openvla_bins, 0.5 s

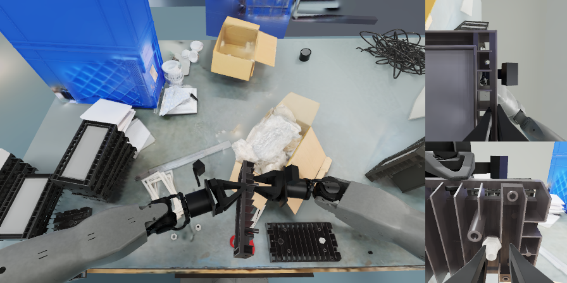R 115 122 609, -99 -9 8, 12 -84 52, 23. L 75 119 536, 94 -28 18, 1 -54 -84, 5. Base. Head 0 58. Camera 819, 0 -53 -85

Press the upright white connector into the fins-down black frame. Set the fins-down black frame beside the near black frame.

165 133 127 127 133 124 179 123 135 123 143 152 147 0 128 128 128 128 128
